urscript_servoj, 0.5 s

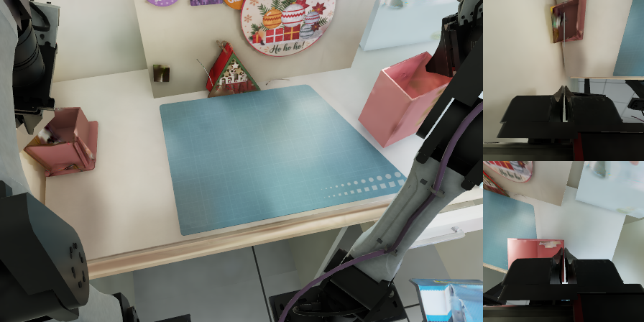R joints -52 112 97 -53 -46 -59, 351 -448 154, 72 24 -65, 30 -95 -2, 3. L joints 4 87 97 -81 -11 15, 279 230 246, 31 21 -93, -13 -96 -26, 2. Camera -120 28 706, 52 -13 -85, -21 -98 2
servoj([-0.8996, 1.9558, 1.7002, -0.9279, -0.7967, -1.0233]) # right
rq_move(247) # right
servoj([0.0616, 1.5173, 1.6859, -1.4083, -0.1904, 0.2685]) # left
rq_move(250) # left

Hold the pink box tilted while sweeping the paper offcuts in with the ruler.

servoj([-0.8997, 1.9559, 1.6987, -0.9277, -0.7969, -1.0233]) # right
rq_move(255) # right
servoj([0.0246, 1.7366, 1.7856, -1.4717, -0.2241, 0.1714]) # left
rq_move(255) # left
